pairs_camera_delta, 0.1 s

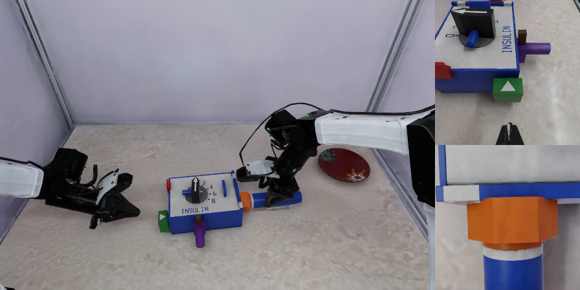R 129 131 757, -37 72 58, -12 -66 74, 59. L -205 164 700, 86 32 39, 12 61 -78, 0. Camera 665, 0 -77 -64

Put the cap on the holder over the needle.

R: position x=+16 y=-25 z=-23 rotation rx=+1.1 ry=+0.6 rz=-0.8 grip=+1 | L: position x=-5 y=+9 z=-2 rotation rx=-2.6 ry=-0.7 rz=+0.2
